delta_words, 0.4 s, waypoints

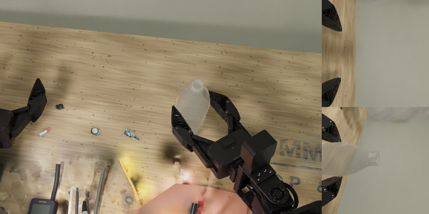R 98 762 376, -49 18 85, 86 0 50, 66. L -246 771 431, 11 28 95, 99 0 -12, 92. Camera 866, 5 90 43, 100 -6 0

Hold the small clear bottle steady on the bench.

R left 1 up 7 away 2 close 14 L right 13 down 4 away 12 tipnear 3 cw 2 tipleft 5 close 40
